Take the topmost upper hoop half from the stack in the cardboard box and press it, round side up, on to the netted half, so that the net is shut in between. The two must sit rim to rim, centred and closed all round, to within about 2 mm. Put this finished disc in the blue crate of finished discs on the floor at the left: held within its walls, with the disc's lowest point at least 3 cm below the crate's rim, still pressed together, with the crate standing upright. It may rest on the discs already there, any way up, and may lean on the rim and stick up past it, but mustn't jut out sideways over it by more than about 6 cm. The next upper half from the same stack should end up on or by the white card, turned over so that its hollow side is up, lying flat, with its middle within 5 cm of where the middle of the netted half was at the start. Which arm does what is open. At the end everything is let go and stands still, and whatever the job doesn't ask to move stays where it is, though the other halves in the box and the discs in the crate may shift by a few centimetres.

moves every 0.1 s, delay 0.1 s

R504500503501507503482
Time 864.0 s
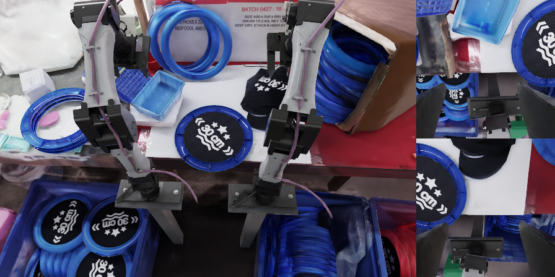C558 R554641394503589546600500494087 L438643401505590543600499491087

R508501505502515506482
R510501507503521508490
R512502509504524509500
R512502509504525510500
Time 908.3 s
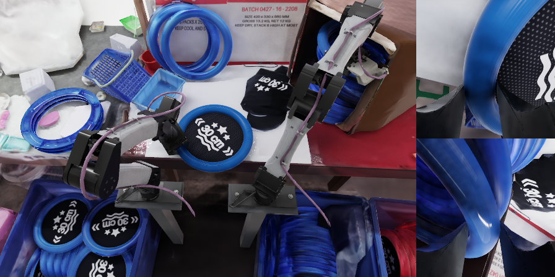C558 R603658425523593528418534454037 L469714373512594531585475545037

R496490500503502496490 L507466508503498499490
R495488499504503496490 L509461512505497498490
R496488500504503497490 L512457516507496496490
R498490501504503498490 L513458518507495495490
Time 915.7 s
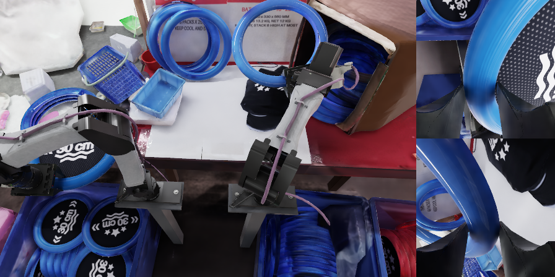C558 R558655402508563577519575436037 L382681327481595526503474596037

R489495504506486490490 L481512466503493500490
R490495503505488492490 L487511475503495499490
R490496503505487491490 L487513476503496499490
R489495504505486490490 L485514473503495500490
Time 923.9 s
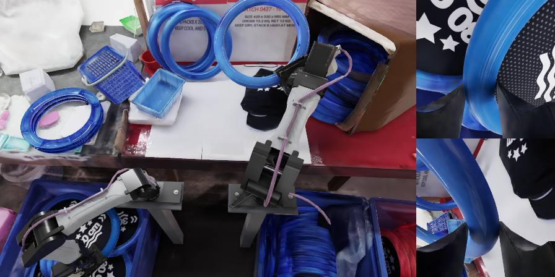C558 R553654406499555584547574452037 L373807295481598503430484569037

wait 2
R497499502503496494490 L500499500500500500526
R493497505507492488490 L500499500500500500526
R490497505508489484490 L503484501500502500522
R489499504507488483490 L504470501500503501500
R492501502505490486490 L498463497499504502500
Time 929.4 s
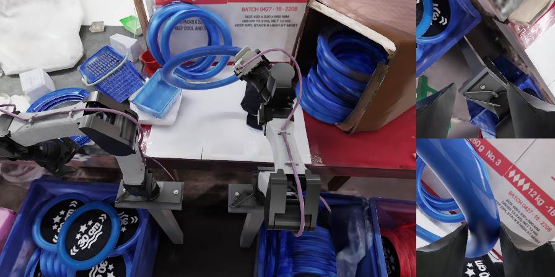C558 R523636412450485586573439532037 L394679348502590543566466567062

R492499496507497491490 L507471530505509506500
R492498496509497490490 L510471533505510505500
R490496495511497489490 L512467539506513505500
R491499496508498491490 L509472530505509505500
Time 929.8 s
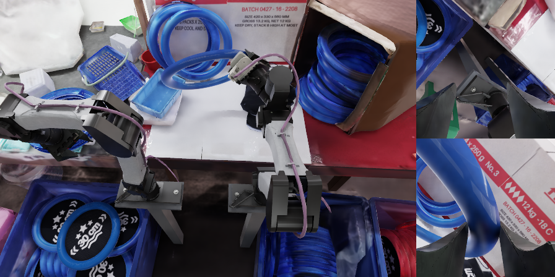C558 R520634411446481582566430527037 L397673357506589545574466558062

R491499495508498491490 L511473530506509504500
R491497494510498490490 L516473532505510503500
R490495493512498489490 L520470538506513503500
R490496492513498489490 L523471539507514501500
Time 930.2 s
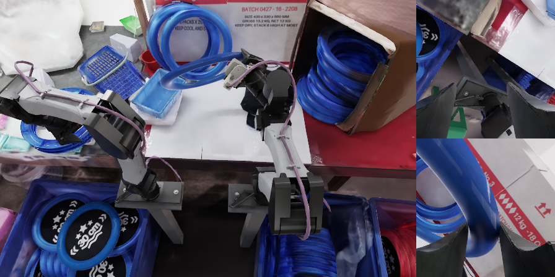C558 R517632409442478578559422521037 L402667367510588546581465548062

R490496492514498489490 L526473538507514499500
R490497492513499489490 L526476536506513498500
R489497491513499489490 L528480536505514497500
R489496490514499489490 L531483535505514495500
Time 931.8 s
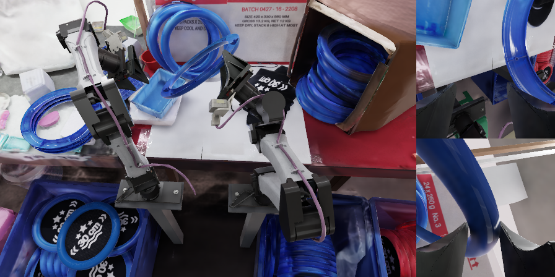C558 R504621393425460553526409468037 L442656404556576534582444490062

R494500497508500494490 L522488517505508495500
R494499496508500495490 L522489516505508495500
R494501498506500495490 L520490514505507496500
R495504501504501495490 L517489513505506496500
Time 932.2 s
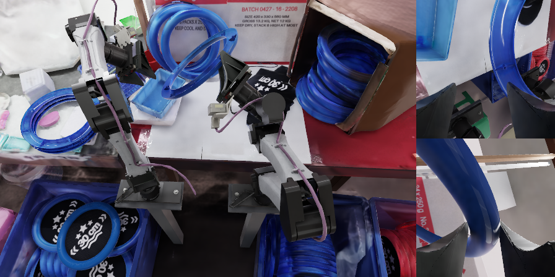C558 R503619391423459549522411460037 L448656409561573530579441484062

R497503501503501496490 L515489511504506497500
R497503501503501497490 L514490510504506497500
R497502501503501497490 L514490509504506497500
R497502501503501497490 L514490508504505497500
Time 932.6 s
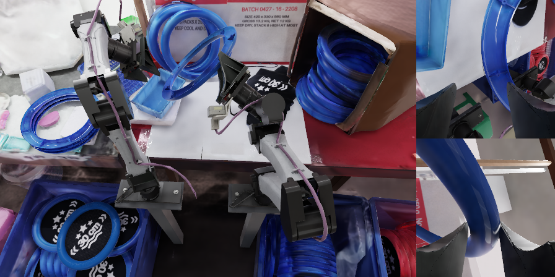C558 R502619390422459547519412456037 L451655412563572529577440480062

R497502502502501497490 L514490507504505497500
R497502502 L512491505503504497500
R498502503 L509491505503503498500
R499502503 L507491504503503498500
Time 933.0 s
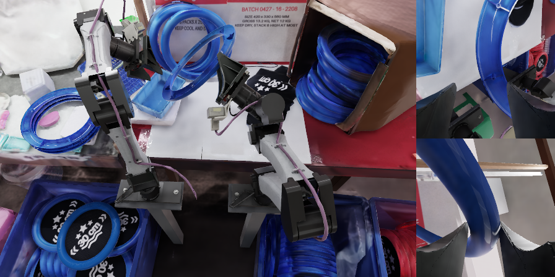C558 R501619389421460546518413454037 L453655413565571528576439477062

R499503504 L507491503503503498500
R499502504 L507492502503503498500
R499502504 L507492502503503499500
R500502503 L506493502503502499500
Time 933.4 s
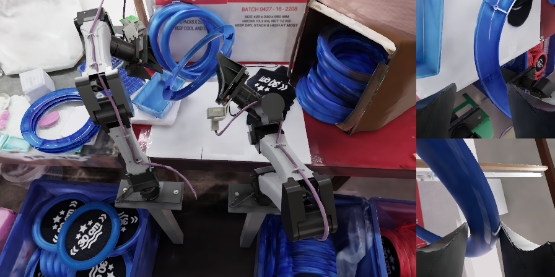C558 R501619390420460546517413454037 L454654413566570528575438477062

R501500502 L503496501
L501498500
hold
hold
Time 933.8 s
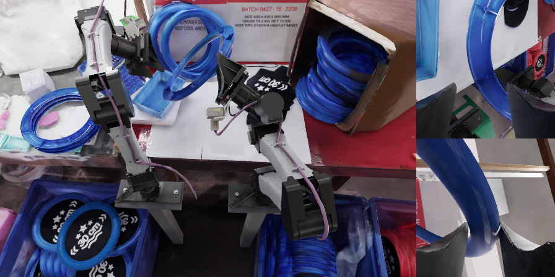C558 R501620390420461546516413454037 L455653414567569528574438475062

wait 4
L507509506
L513517510500501500500
L515520507497501499500
L514521502494499499500
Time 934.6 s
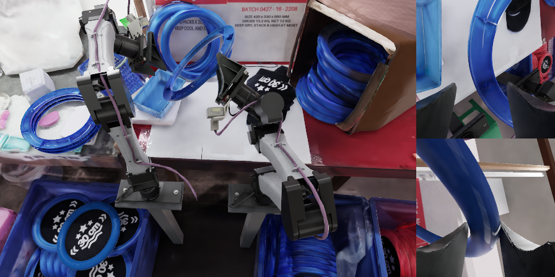C558 R501620390420461546516413454037 L457655417567568530574440470062

L511521504494498499500
L511521502493498499500
L509519501493497499500
L505516499493497500500
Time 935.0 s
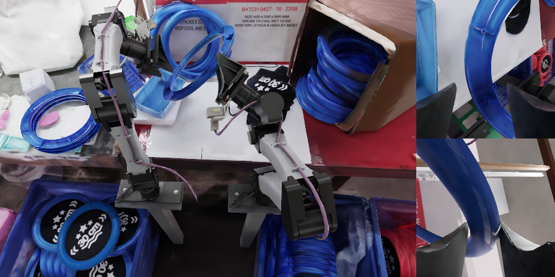C558 R501620390421461546516413454037 L461658419568567529573440469062

L503516498494497500500
L503516499495498500500
L504517499494498500500
L505516499495498501500
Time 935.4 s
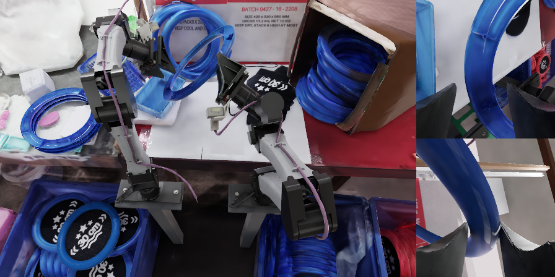C558 R501620390421461546516413454037 L463660420568567528573439470062

L506517500495498501500
L504515498494498501500
L501513497494497501500
L498512497495497501500
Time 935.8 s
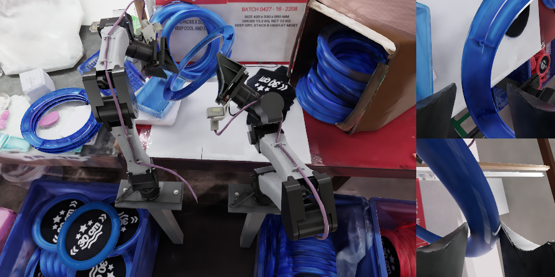C558 R501620390421461546516413454037 L465662421569567528572438469062

L498512497495497501500
L498512497495498501500
L498511497496498502500
L498509498496498502500
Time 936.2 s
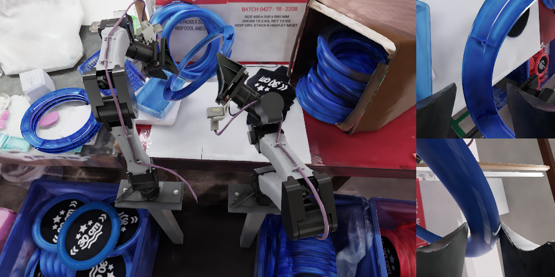C558 R501620390421461546516413454037 L465663420569567527573438471062

L498506499498499501500
L499503500
L500502500
hold
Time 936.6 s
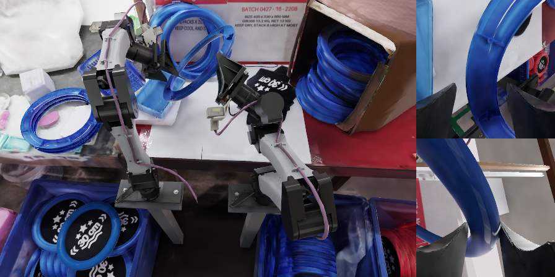C558 R501620390421461546516413454037 L465664420568569527574438473062

L500501500500500500460
L500501500500500500460
L500500500500500500460
L498501500500500501462
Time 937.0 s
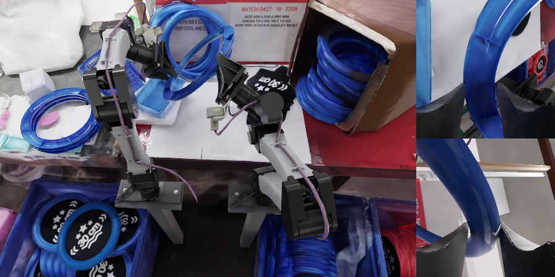C558 R501620390420461546516413454037 L465664420568568526573437473039

L498501501500500501462
L498501501500500501462
L498501501
L498501500
L498501500
L498501501
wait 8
R500498499501500500535
R500498499501500500534
R500499499501500500529
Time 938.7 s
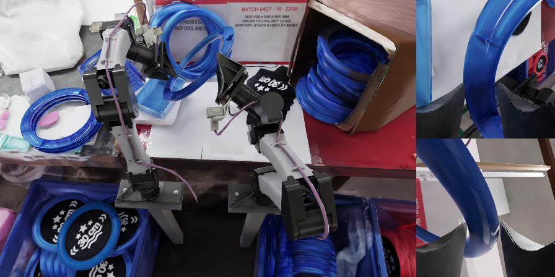C558 R501620390420461546516413454055 L465665420567569526574438474039

R499503502 L503494499
R499502502 L503493499
R500502502 L503493499
R500502502 L503493499
R514506498499502500500 L503493499
R527510494499505500500 L503494499
R533514490498506500500 L503494499
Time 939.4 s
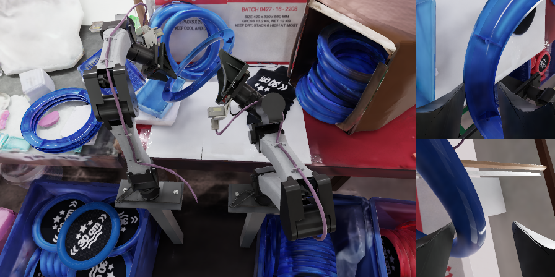C558 R503618390422459547515414451070 L465666420567569525574438474039

R535517493497509500500 L500496500
R535522500493510500500 L500497500
R530523504491509501500 L500497500
R531523506491510501500 L500497500
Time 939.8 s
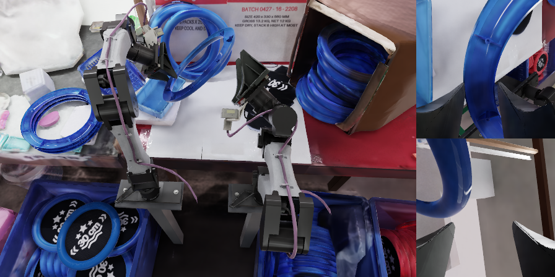C558 R517616387430456556507417444070 L465665420568569525573437473039

R535521506492512501500 L500498500
R532521507493511502500
R532520507493512502500 L500507491500496506490
R536521508492513503500 L500515482500492511490
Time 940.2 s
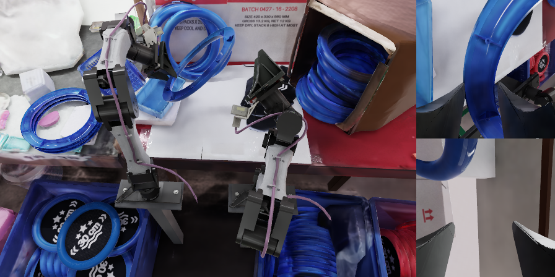C558 R529617387441456568497417444070 L465665420567569527574439472039

R534520508493512503500 L501519475497491512490
R535520508493513504500 L501525472495490513490
R539522510492514504500 L499532473494489515490
R537520509493513504500 L498532474493489514490
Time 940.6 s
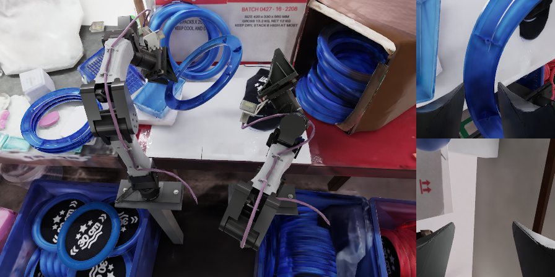C558 R541617388454456577487417445070 L465667415556574536583450475039

R539519509494515504500 L497531473493489515490
R541516508496516503500 L496532473494488516490
R538513506497516502500 L496531475495489515490
R527511505497510503500 L495533473495487518490
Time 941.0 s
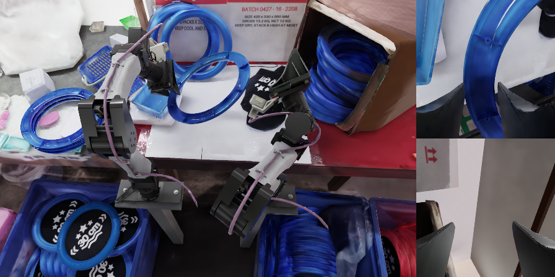C558 R553620390468458585481415451070 L466673407542582540591462483039

R513507502499505502500 L494536469496485520490
R507506502499503502500 L493539465496483523490
R505505501 L490539466497481524490
R504505501 L488540469498480524490
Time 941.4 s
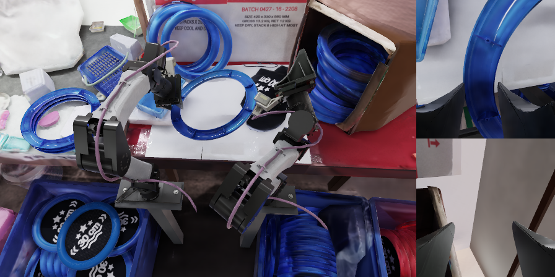C558 R557620391474459587478415453070 L468681396523588542597478491039

R503506501 L486540471499479524490
R503506501 L485542477499481522490
R502505501 L485543482500483519490
R501505501 L486545489501486514490
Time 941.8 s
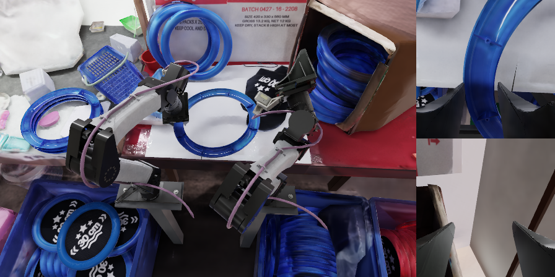C558 R558621391475459587478414453070 L469691387501590543600497504039

R501505501 L487545492500490511490
R501504501 L487539493498493510490
R500504501 L487536492496495509490
R500503500 L489532493497497508490
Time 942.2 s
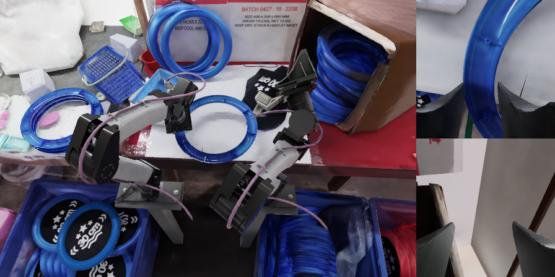C558 R558621391475459588478414454070 L468701386493589546599502512039

R500504500 L489531492496498507490
R500503500 L489528491496499507490
L489523491496499507490
L489522490496499507490
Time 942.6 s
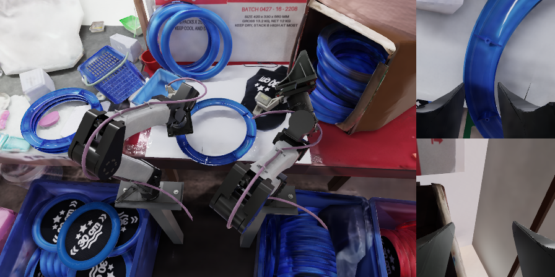C558 R558622391476459588479414454070 L468707387492589546599502513039

L490522491496499507490
L489523491496499507490
L489523491496499507490
L489523490496499507490
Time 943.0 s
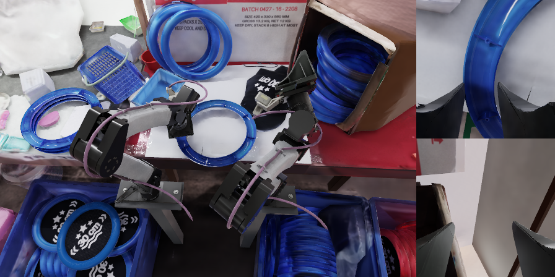C558 R558622391476459588479414454070 L469709387492589546599502513039

L488520490496499507490
L488517490496499507490
L489514491496499507490
L489514491496499507490
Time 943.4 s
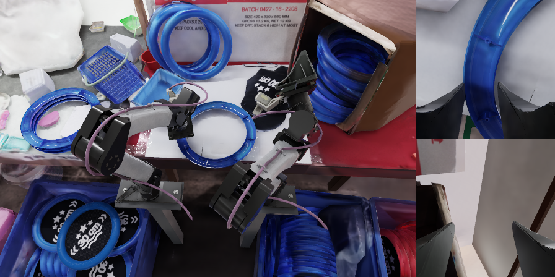C558 R558622391476459588479414454070 L469711387492589546599502513039

L489514491496499507490
L489513492497499507490
L490511493498499506490
L494506496499499503490
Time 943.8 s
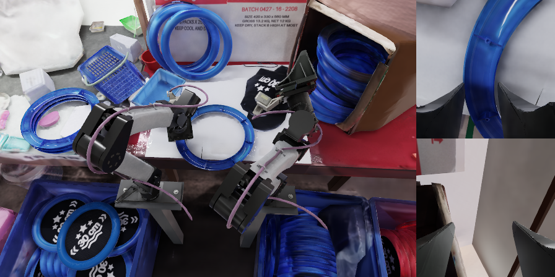C558 R558622391476459588479414454070 L467714385489589544599506513039

L496503497
L497503497
L497503497
L497503498
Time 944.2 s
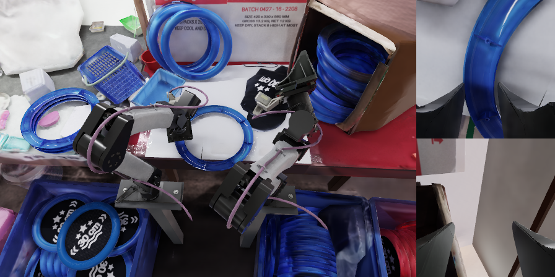C558 R558622391476459588479414454070 L467714385487589544599507514039

L497502498
L498501498
L498501498
L498501498
L498501499
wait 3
L499500499499501501517
L499500499499501501517
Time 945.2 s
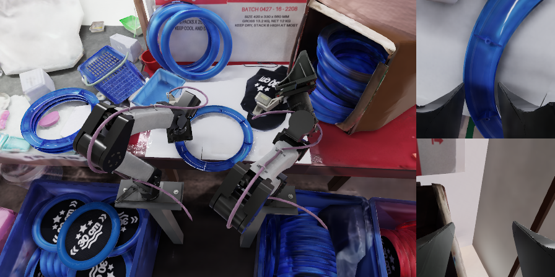C558 R558622391476459588479414454070 L466715385487589543599507515040

L500500500500501501515
L504497504
L504496505502499498500
L504496505502499498500
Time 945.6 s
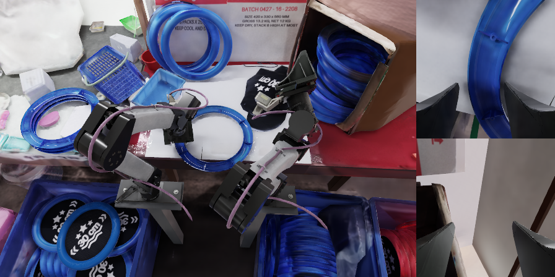C558 R558622391476459588479414454070 L465716383485590541599511513055

L504497505502499498500
L504485503502499498500
L502474500
L501460500503500497500
L502451502505500496500
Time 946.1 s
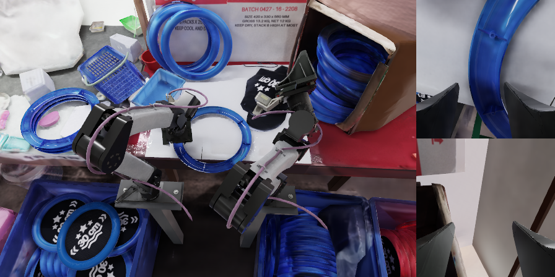C558 R558622391476459588479414454070 L463712381483591539598513513055

L499445501505500496500
L497442499504500496500
L500458501504500496500
L503476505504500496500
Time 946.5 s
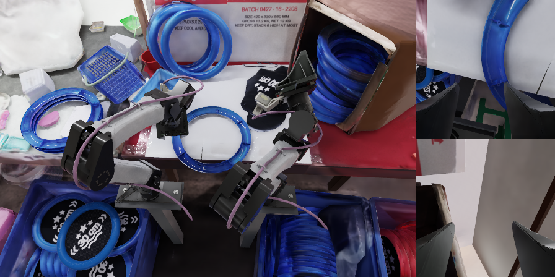C558 R558622391476459588479414454070 L462696379484590541598511513055

L502491503
L501494501
L501494501
L501494501
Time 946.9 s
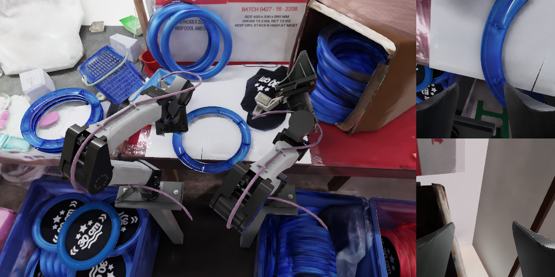C558 R558622391476459588479414454070 L462694380485589542599510513055

L502495502
L502496501
L502498500
L501499500
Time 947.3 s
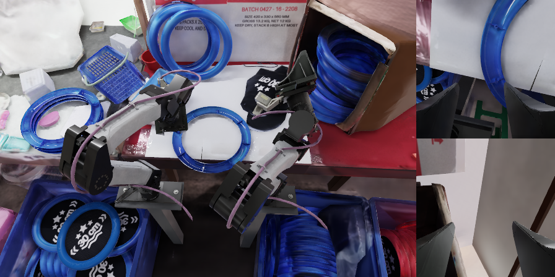C558 R558622391476459588479414454070 L462693380486589543599509514055

hold
hold
hold
hold
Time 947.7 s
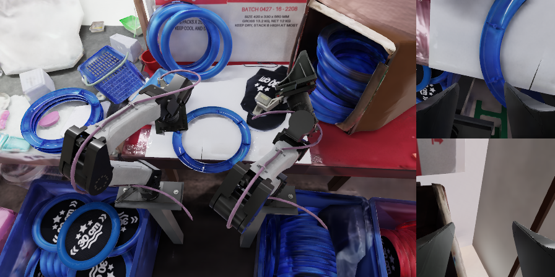C558 R558622391476459588479414454070 L463692380487589543599508513055

hold
hold
hold
hold
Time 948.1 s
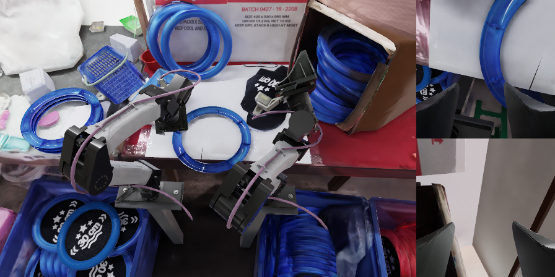C558 R558622391476459588479414454070 L463692380487589543599508513055

hold
hold
hold
hold
